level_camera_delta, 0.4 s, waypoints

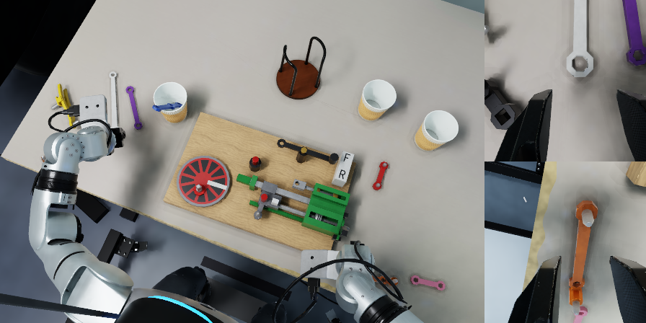R 208 891 82, 17 99 -1, 10 -1 99, 31. L -283 893 371, -7 87 49, 99 0 13, 43. Camera 944, 0 94 33, 100 0 0

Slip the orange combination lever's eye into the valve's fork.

R502496500500505500501 L500500500499498500501
